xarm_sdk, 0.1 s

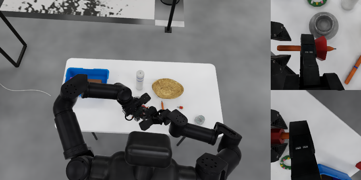R 387 32 117, 30 52 -80, 68 47 56, 32. L 352 62 144, 10 2 -100, -74 -67 -9, 33. Camera -26 35 1298, 44 3 -90, 9 -100 1
right.set_servo_cartesian([387.4, 32.3, 117.3, 144.8, -12.2, 133.1])
right.set_gripper_position(255)
left.set_servo_cartesian([351.6, 62.4, 144.5, -175.0, -2.7, -48.0])
left.set_gripper_position(259)

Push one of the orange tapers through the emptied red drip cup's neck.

right.set_servo_cartesian([387.5, 32.1, 117.3, 144.8, -12.2, 133.1])
right.set_gripper_position(144)
left.set_servo_cartesian([349.5, 62.4, 155.1, -175.0, -2.6, -48.1])
left.set_gripper_position(271)
